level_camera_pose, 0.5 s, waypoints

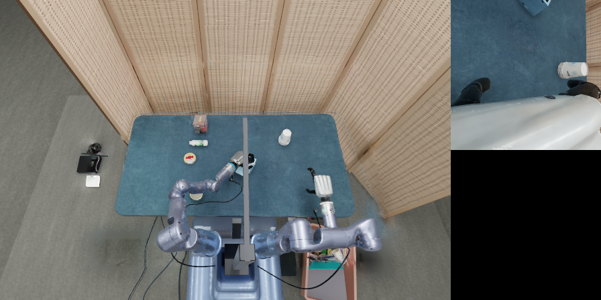R 415 1188 438, -40 75 52, 0 -57 82, 98, tips -2 76 138, -9 158 140, -21 78 98, -34 85 78, -49 82 69. L 147 1317 587, 75 64 -15, 33 -16 93, 12, tips -13 94 114, 1 113 138, 12 80 93, 28 85 80, 45 83 72. Camera 1411, -1 89 46, 100 1 0
R604797360460575552500443582098t500500500i500500500m500500500r500500500l500500500 L537829397575564485533484593012t500500500i500500500m500500500r500500500l500500500

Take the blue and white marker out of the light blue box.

R604797360460575552500443582097 L541805393575564485533484593000
